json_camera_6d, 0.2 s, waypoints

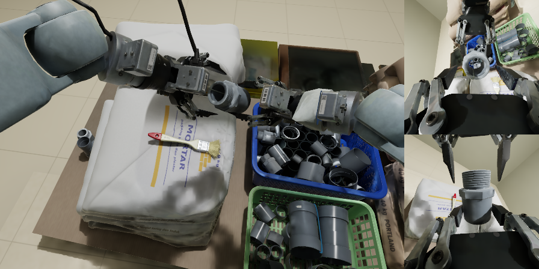R 74 -82 564, -75 -20 63, 20 -98 -7, 61. L 38 -87 521, 74 12 66, -20 98 5, 86. Camera 1036, 0 -54 -84
{"right": {"position": [0.074, -0.082, 0.564], "rotation": [-0.628, -0.072, -0.775, 0.198, -0.978, -0.070], "gripper": 0.061}, "left": {"position": [0.038, -0.087, 0.521], "rotation": [0.639, 0.174, -0.749, -0.203, 0.978, 0.054], "gripper": 0.086}}

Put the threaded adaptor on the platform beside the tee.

{"right": {"position": [0.074, -0.082, 0.563], "rotation": [-0.628, -0.072, -0.775, 0.198, -0.978, -0.070], "gripper": 0.020}, "left": {"position": [0.038, -0.087, 0.520], "rotation": [0.638, 0.171, -0.751, -0.199, 0.979, 0.054], "gripper": 0.086}}
